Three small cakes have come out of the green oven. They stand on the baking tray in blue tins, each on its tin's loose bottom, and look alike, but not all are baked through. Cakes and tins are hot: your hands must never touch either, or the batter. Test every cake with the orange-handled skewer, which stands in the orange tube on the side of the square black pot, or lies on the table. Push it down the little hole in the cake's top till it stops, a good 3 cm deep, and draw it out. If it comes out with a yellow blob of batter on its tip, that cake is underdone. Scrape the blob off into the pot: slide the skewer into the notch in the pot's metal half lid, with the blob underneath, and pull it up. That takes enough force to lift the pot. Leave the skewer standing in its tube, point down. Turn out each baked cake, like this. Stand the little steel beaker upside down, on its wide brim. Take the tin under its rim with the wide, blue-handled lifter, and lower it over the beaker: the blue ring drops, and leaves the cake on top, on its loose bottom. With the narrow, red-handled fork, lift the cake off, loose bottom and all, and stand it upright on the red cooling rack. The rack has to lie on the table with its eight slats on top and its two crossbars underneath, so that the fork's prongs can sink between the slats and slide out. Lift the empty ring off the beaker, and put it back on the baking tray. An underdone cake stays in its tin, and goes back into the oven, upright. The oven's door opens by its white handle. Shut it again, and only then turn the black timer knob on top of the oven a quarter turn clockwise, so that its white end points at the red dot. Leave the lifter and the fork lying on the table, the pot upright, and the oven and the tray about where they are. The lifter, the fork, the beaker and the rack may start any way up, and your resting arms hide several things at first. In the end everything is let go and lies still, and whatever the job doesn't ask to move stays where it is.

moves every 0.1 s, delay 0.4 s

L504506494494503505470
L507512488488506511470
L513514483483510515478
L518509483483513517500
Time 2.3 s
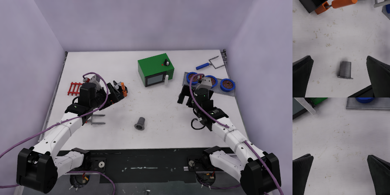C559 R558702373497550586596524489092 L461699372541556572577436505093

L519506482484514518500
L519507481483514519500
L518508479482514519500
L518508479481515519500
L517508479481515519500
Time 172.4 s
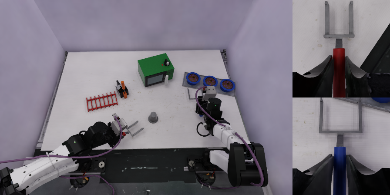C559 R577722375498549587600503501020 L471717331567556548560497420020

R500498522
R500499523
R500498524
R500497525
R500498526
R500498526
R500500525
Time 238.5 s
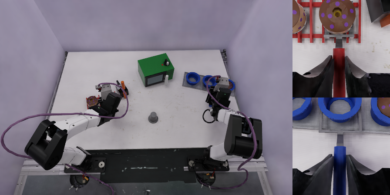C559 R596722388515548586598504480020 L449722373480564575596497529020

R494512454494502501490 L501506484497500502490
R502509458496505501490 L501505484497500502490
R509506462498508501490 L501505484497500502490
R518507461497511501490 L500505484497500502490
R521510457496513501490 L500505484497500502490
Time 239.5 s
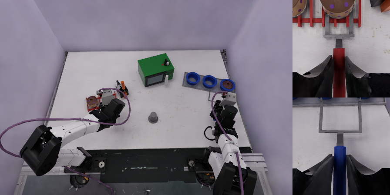C559 R599717364526543587595504470020 L451721365480564574596496529020

R510513517495500502490 L499503476497499503490
R510497519 L501499475498499502490
R509484519506500497490 L502496476498498502490
R506482512507500496490 L502490477498498502490
R504485509505500497490 L502484478498498502490
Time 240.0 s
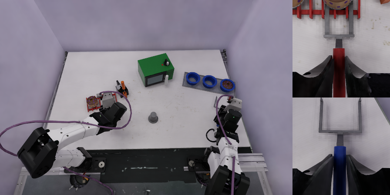C559 R604724357533552579591505459020 L453721361481564575596496528020

R503487507504500498490 L502476479
R503488507504500498490 L502470480499500502490
R503488507504500498490 L511471484501507502490
R503488507504499498490 L521473489503513502490
R502488507504499498490 L532480492504520501490
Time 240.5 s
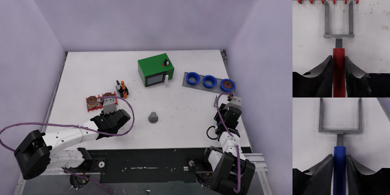C559 R606725360533553578591505459020 L455718352482564574596495528020

R502489507504499498490 L541484495505524500490
R503489506504500498490 L545486496506527500490
R503489506504500498490 L549488496506529499490
R503489506503500498490 L550488494506531500490
R503490506503500498490 L551489492506532500490
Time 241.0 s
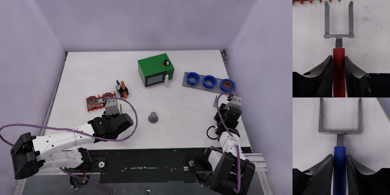C559 R606725360533553578591504459020 L463709347493561579598491515020

R503490506503500498490 L552492490506533501490
R502490506503500498490 L554493489506534501490
R502490506503500498490 L556492489506535500490
R502490506503499498490 L558490488506535500490
R503490505503500498490 L558486490507534499490
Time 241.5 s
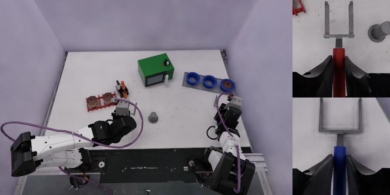C559 R606724360533552579591504459020 L478704347519554582598489484020

R503490505503500498490 L558481491508534497490
R502490506503499498490 L550479493507528496490
R502490506503499498490 L552483492508529495490
R502490506503499498490 L554488491508530495490
R502490506503500498490 L554498491508530495490
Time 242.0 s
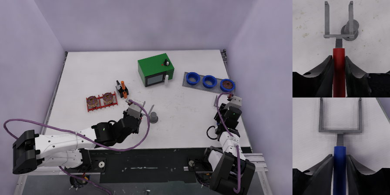C559 R606724360533552579591504459020 L493701345545548575588492453020

R502489506503500498490 L550507492507528494490
R502490505503500498490 L543518494506525494490
R503491505503500499490 L537528494505522495490
R503492504503500499490 L528520494504517496490
R502492504503500499490 L524516494503514496490
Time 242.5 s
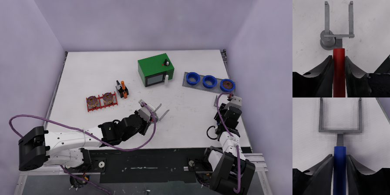C559 R606724360533552579591504459020 L507700342565543562571495430020

R502492504503500498490 L520510495503512495490
R502492504 L518513496502510496490
R502492504 L514519495501509498490
R502493504 L512512496501508498490
R502493504 L512508496501508497490
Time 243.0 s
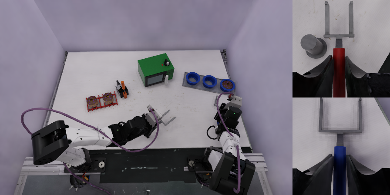C559 R606724360533552579591504459020 L514711342574542553559497420020

R501493504 L513505497502508496490
R501494503 L512507497501508496490
R501494503 L511510496501507497490
R502494503 L510509496501507497490
R501494503 L511508496501507497490
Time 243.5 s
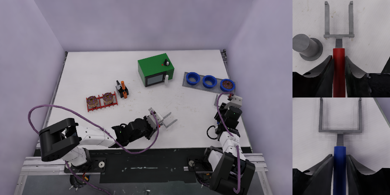C559 R606723361533551579591504459020 L515717341575542551557498418020

R502494503 L511507496501507497490
R502494503 L511505496501507497490
R502494503 L510502495501507497490
R501494503 L509500495501507498490
R501494503 L509500495501507498490
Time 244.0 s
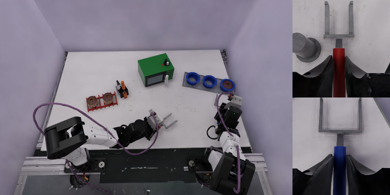C559 R606723361533551579591504459020 L516721342576541550556498417020

R501494503 L508501495501507498490
R501494503 L509500495500507498490
R501495503 L508501495500507498490
R501495503 L508501495500507498490
R501494503 L508501495500507498490
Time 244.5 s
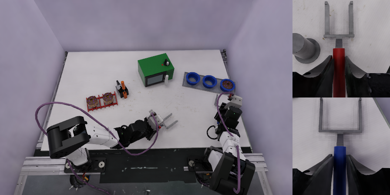C559 R606723361533551580591504459020 L516722342576540551556498417020

R501495502 L508501495500506499490
R501495502 L508501495500506499490
R502495502 L508501496500506499490
R501495502 L508501496500506499490
R501496502 L508501496500506499490
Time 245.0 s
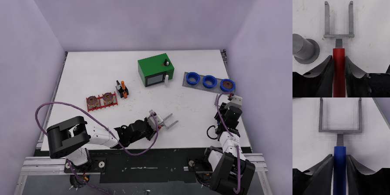C559 R606723361533550580591504459020 L517721342577540550555497417020

R501496502 L508501496500506499490
R502496502 L508501496500506499490
R501496502 L507501496501506498490
R501496502 L506498497501504498490
R501496502 L505496499501503498490
R501496502 L503496499
R501496502 L503497500
R501496502 L503496500
R501496502 L503497500
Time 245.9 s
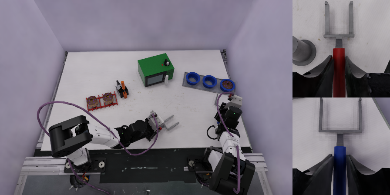C559 R606723361533550580591504459020 L518723341579540547552497415020

R501496502 L503497500
R501496502 L503497500
R502496502 L503497500
R501496502 L502497501
R501496502 L502497500
R501496502 L502497500
R501496502 L502498501
R501496502 L502498501
R500496503 L502498500
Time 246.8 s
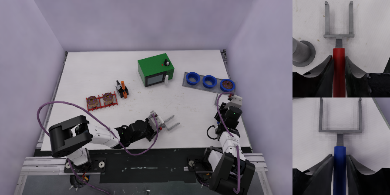C559 R606723361533550580591504459020 L518722340579540546551497414020

R501496502 L501498501
R501496502 L501498501
R501496502 L501498501
R501496502 L501498501
R501496502 L501498500
R501496502 L501498501
R501496502 L501498500
R501496502 L501498500
R501496502 L501498500
R501496502 L501498500
R501496502 L501498500
R501496502 L501498500
R501496502 L501498500
R502496502
R502496502 L505502501501499496490
R501496502 L508505502503498494490
R501496502 L507512501502498495490
R501496502 L502518500
R501496502 L496516498500499500490
R501496502 L494513497499499502490
R501496502 L494509496499499502523
R501496502 L493509496498499503523
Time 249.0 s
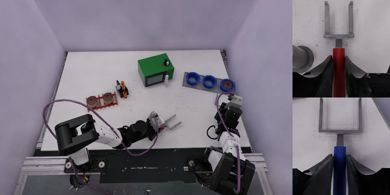C559 R606723361533550580591504459020 L521724341581536546551497414020

R501496502 L493509496498499503522
R501496502 L492511496498499503500
R501496502 L481505491496499507500
R502496502 L470498486495498510500
R501496502 L472485489495499509494
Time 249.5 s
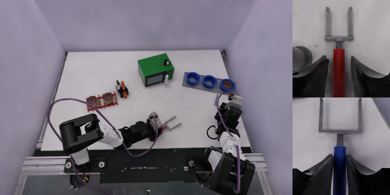C559 R606723361533550580591504459020 L521725342581535547551496414041

R501497501 L478475495495499507494
L484478504495498509495
L487481511494498511500
L490485519493497512500
L491492523492497513500
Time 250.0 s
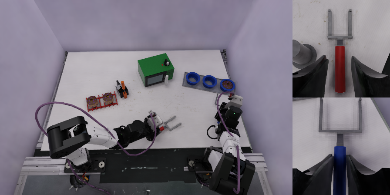C559 R606722361533550580591504459020 L518718340582534547551496414039

L493499526492497514500
L494503528491497513500
L495510530491497514500
L496514531490496514500
L496514532490496513500
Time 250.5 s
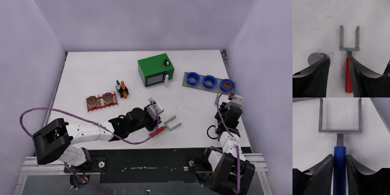C559 R606722361534549580591504459020 L517702350578538550556496417037

L497513532490496513500
L496512532490496512500
L496512532490496512500
L495512531490496513500
L495513531490495513500
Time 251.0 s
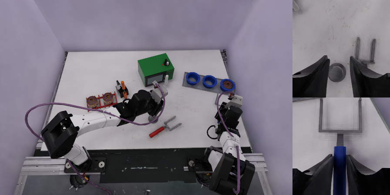C559 R606722361534549580591504459020 L519699365572545553561496421037

L494513531489495513500
L493513530489495513500
L491514531489494513500
L491514530489493513500
L495517528490494512500
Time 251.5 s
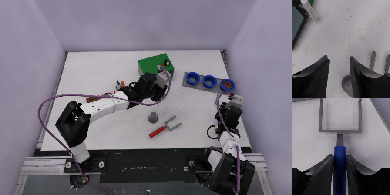C559 R607722361534549580591504459020 L522696384563553556568496427037

L497520525491495511500
L494522514491496509500
L495525509492497509500
L496524507493498508500
L499521509494498506500
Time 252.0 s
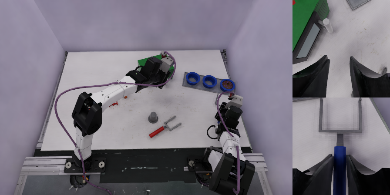C559 R607722361534549580591504459020 L524693400557559558573497432037

L497519506494498506500
R501500502 L494520504494498506500
R502500504499500501490 L494519503495498506500
R502500505 L495519502495498506500
R502501506 L496521502495498506500
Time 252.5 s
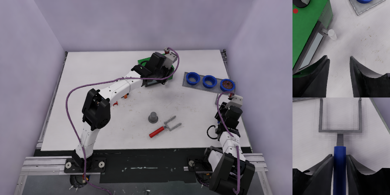C559 R607722361534549580591504459020 L527696405554562557574497433037

R502501505 L496521502495498506500
R502502505 L496521502495498505500
R502502504 L495519501495498505500
R501501503 L493516499496498505500
L492514498496498505500
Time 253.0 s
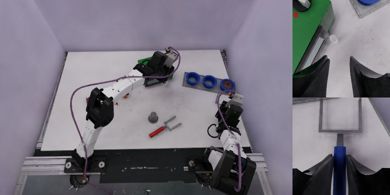C559 R607721363534550580591504459020 L528698408554563557574497433037

L492513497496498505500
L492513497496498505500
L492513497496498505500
L492513497496499505500
L492513496496499505500
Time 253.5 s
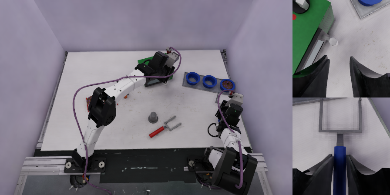C559 R608722364534550580591504459020 L529700409553563556574497433037

L492513497496499505500
L492513497496498505500
L492513497496498505500
L491513497496498505500
L492513497495498505500
L492513496495498505500
L492514496496498505500
L491515496495498505500
L491516496495498505500
L491516496495498505500
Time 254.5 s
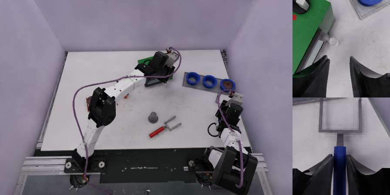C559 R608722364534550580591504459020 L529700409553563556574497433037

L491516496495498505500
L491515496495498505500
L491516496495498505500
L492515496496499505500
L493513497496499504500
L494512497497499504500
L494512497497499504500
L494512497497499504500
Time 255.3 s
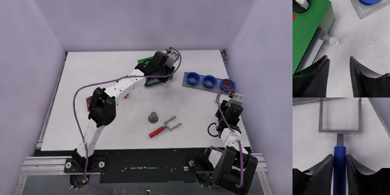C559 R608722364534550580591504459020 L529700409553564556574497433037

L494512497497499504500
L494512497497499504500
L494511497497499503500
L495509498497499503500
L496507499
L497505499
L498502500
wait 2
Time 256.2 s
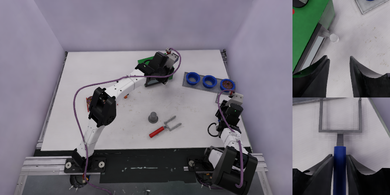C559 R608722364534550580591504459020 L528703408551567554575497434037

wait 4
L500498501
L501498501
L501498501
hold
hold
hold
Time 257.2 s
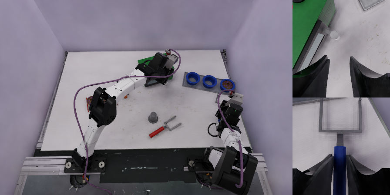C559 R608722364534550580591504459020 L527704408550568554575498434037

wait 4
R503499507 L504505505
R507497515501500499490 L507510511
R509497521 L510514515
R510496523 L509518515
R510495524503500498490 L508517512
R511495525503500499490 L507513510
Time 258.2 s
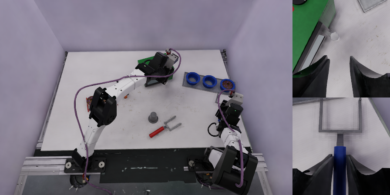C559 R608722364533551579591504459020 L528703409550567554575498434037

R511495526 L508510508
R511495527 L508508507
R511495526 L505505505499501500483
R510496526 L502504504499501500483
R510496526501499499490 L499502502499501500488
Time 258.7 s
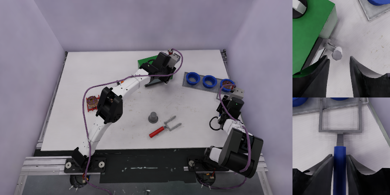C559 R612723373533552579591505459020 L532710415549567555576498435037

R510497526 L498500502
R510497526 L507495493502505498500
R509498525 L517489485504509496500
R505499517 L519490479504512497500
R502498510 L518486474503513497500
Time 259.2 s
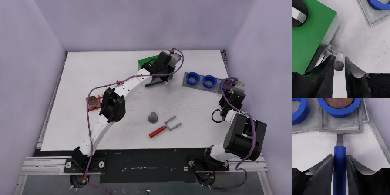C559 R617723384533551579591505459020 L533712418549567555576497435020

R498494501499500500490 L518485464503520497500
R496489497 L518485455503526497500
R497484498 L513486449502530497500
R497480497 L509486448502532497500
R497473499 L504487449502532497500
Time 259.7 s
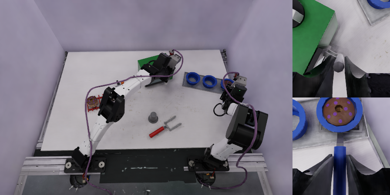C559 R619723390533551579591505459020 L533713417552566555573499432020

R497471498500499499490 L499488450502532497500
R498464499 L494489450501532497500
R498458499 L491490450500532497500
R498466500 L486493448498531498500
R498477499 L482496446496531499500
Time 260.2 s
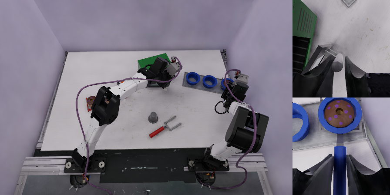C559 R619719390533553578591505459020 L532713404563566540553500415020

R497489498 L478497445495531500500
R497495497 L475497445495532500500
R497493499 L472496447495532499500
R498491500 L470496447495532499500
R498490500 L468496449494531499500
